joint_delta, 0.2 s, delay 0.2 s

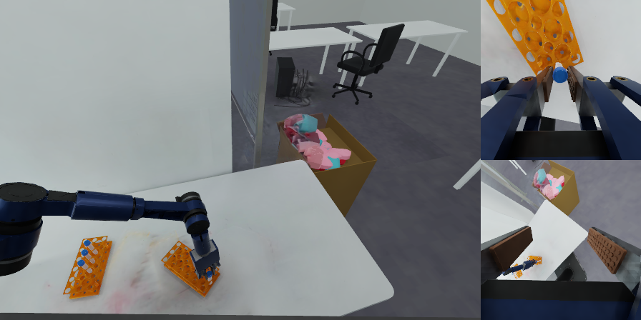R joints 99 -46 -150 -57 -145 -85, 249 -499 711, 57 2 -82, -49 -79 -36, 75. L joints 30 90 -51 107 -55 80, 340 113 107, 0 0 -100, 54 -84 0, 21. Torso joints 328. Base. Camera 17 0 972, 73 0 -68, 1 -100 0

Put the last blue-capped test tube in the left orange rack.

L485480463498486485491
